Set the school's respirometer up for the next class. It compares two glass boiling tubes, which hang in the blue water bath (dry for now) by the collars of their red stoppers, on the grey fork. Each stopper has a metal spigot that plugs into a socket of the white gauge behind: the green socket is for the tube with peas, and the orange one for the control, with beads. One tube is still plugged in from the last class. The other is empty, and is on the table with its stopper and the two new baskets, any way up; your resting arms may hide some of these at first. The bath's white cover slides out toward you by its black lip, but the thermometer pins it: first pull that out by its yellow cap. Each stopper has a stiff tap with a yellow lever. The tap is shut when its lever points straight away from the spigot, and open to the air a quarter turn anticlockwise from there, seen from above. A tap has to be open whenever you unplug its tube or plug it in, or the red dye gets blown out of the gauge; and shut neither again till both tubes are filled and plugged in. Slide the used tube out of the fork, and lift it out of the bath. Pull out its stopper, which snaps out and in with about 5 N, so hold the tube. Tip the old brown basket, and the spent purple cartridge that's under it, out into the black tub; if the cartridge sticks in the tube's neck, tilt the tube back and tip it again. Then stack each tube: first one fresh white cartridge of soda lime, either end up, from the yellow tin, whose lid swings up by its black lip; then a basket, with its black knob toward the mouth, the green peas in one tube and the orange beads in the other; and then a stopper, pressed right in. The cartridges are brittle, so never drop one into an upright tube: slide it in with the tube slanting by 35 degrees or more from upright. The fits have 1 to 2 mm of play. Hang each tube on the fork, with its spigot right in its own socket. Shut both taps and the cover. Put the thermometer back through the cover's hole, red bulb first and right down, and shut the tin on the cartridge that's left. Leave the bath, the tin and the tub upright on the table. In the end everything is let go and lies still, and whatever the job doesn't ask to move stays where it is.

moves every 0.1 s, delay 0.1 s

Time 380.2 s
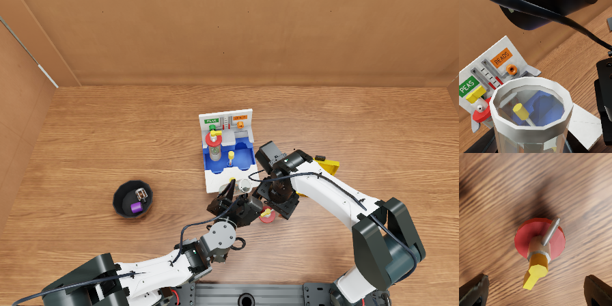C563 R529709311488599490580504441070 L504682321530514594577555467038

hold
hold
hold
R499507500
R499514499500499499500
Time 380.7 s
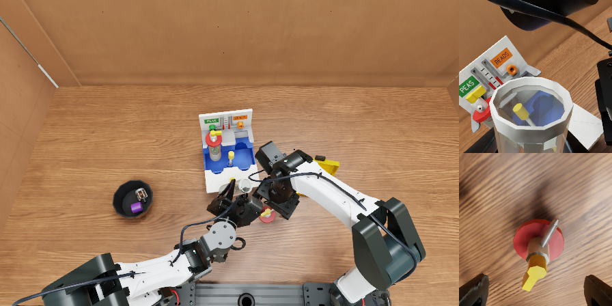C563 R529710312488599491580504441070 L504682321530514594577555467038

R500521497499497498500
R500523496499497497500
R500521497499497497500
R500514498499497498500
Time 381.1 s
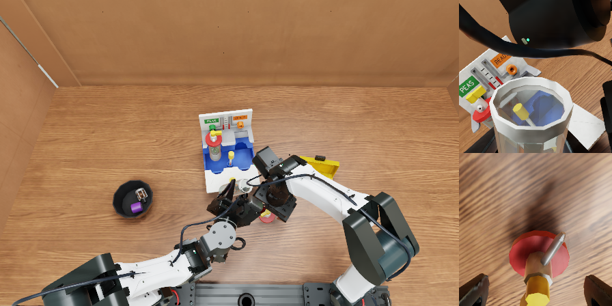C563 R529716311489599491581503442070 L504682321530514594577555467038

R501511499
R500510500500498499500
R500510499
R500510499
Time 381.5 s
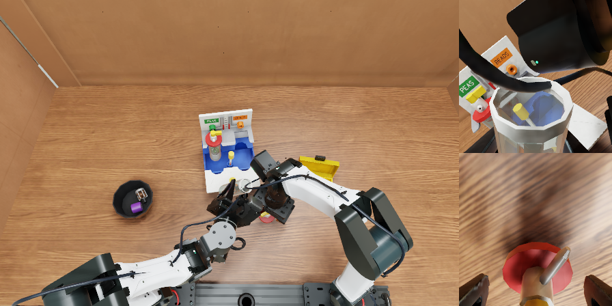C563 R529721311491599490582501443070 L504682321530514594577555467038

R500509499500498499500
R500506499
R500505499
R500505500500500499500
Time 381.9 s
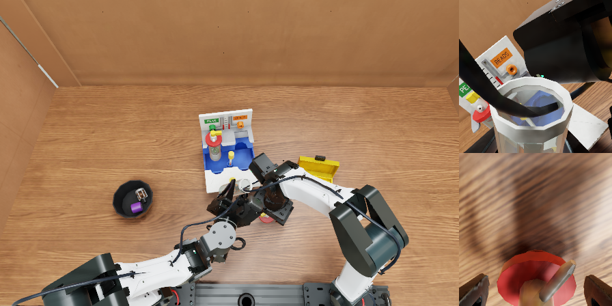C563 R529723310492599489583501444070 L504682321530514594577555467038

R501504500
R501503500
hold
hold
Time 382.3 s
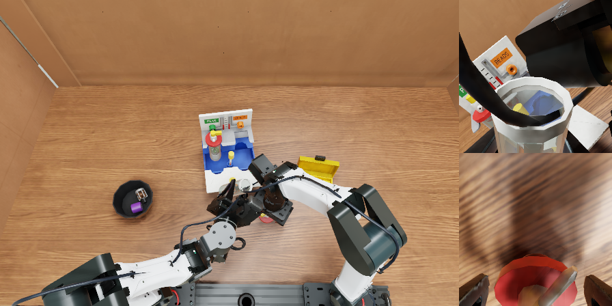C563 R529724310493599489583500444070 L504682321530514594577555467038

hold
R500500500500500500470
R500500500500500500470
R500500500500500500486
R500500500500500500490
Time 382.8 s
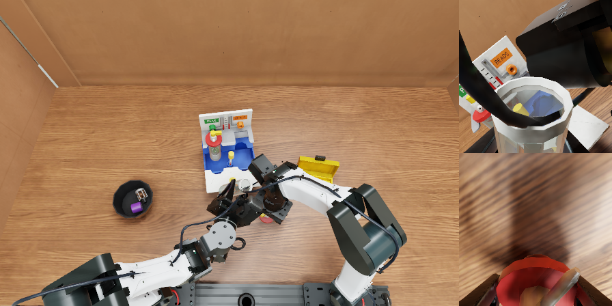C563 R529724310493599489583500444051 L504682321530514594577555467038

R500500500500500500490
R500500500500500500490
R497488504502500502490
R494476508504500503490
R497461510504500506490
R499446513505501510490
R500430515509500518490
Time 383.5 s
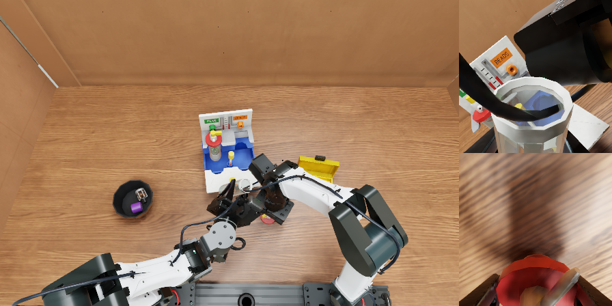C563 R530721309494599487583498444051 L504682321530514594577555467038

R503422515510499524490
R502419510510498528490
R498418508511496530490
R491420504511495532490
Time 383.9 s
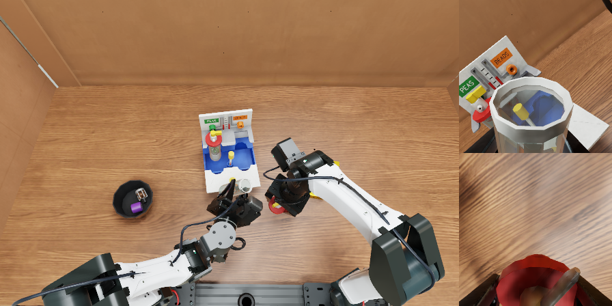C563 R534702312477597496579516441051 L504682321530514594577555467038

R487421502511494532490
R476422498509493531490
R467422495508493529490
R458429498506495522490
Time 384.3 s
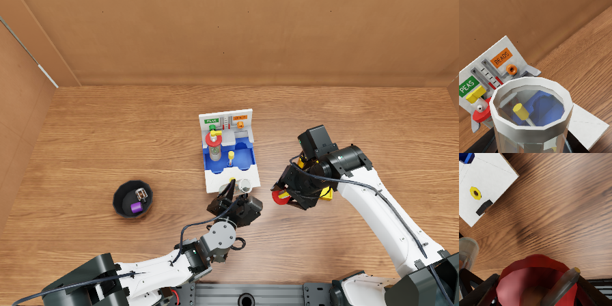C563 R532683313453588502573540444051 L504682321530514594577555467038

R454436501504497515490
R460457500501499510490
R472480500498500506490
R482493500497501504490
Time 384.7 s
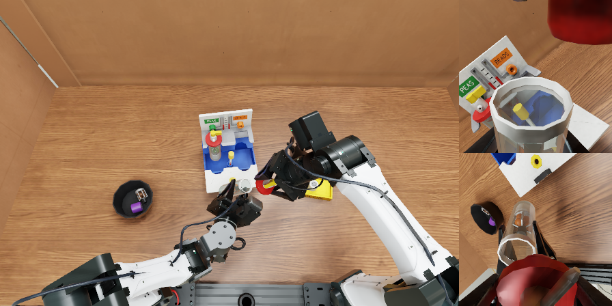C563 R520668314443582504570551449051 L504682321530514594577555467038

R484491502500501504490
R486488502501500505490
R489490502502500504490
R491492503502500504490
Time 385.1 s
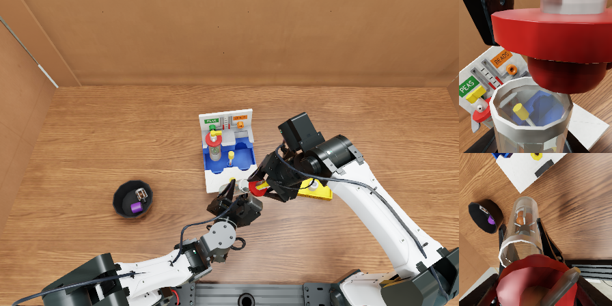C563 R516670314443582502569549447051 L504682321530514594577555467038

R491494502502500504490
R494495501501500503490
R496497499
R497498499
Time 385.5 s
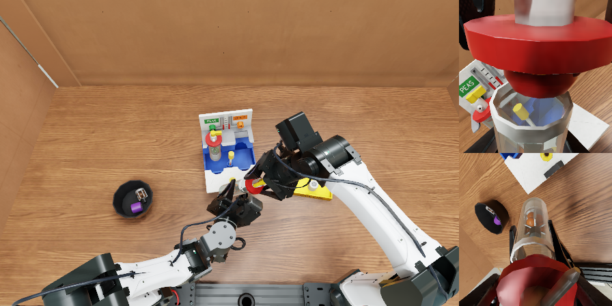C563 R514670315441581504567552447051 L504682321530514594577555467038

R497498499
R497498499
R498497498
R498497498
